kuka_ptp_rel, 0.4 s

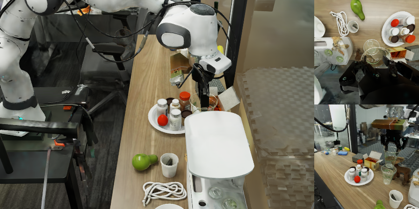R joints -3 31 -13 -84 8 118 -19, 705 -160 225, 9 1 -100, -1 100 1, 58. Camera 582 -1122 973, -3 79 -61, 100 4 0

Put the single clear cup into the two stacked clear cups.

PTP_REL {A1 -0.33, A2 1.53, A3 0.52, A4 -1.71, A5 0.27, A6 3.19, A7 -0.26}
